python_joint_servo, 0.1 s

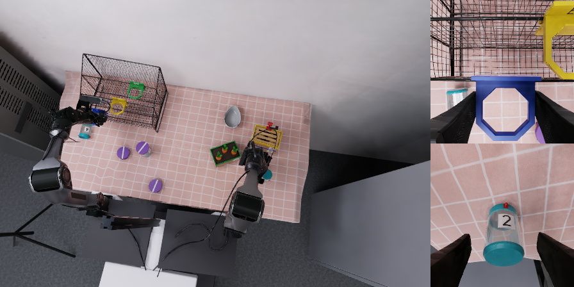R joints -9 93 -46 -25 52 -69, 238 -401 72, -8 -35 -93, 97 -22 0, 76. L joints 17 92 -64 -16 46 29, 365 369 152, 38 -2 -92, -6 -100 0, 64. Camera -6 -209 1212, 29 4 -96, 14 -99 1
right.servo_j([-0.163, 1.622, -0.806, -0.441, 0.907, -1.205])
right.gripper.move(0.076)
left.servo_j([0.297, 1.611, -1.123, -0.275, 0.797, 0.498])
left.gripper.move(0.064)

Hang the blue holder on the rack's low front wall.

right.servo_j([-0.179, 1.643, -0.797, -0.457, 0.885, -1.197])
left.servo_j([0.297, 1.624, -1.114, -0.273, 0.781, 0.495])
left.gripper.move(0.023)
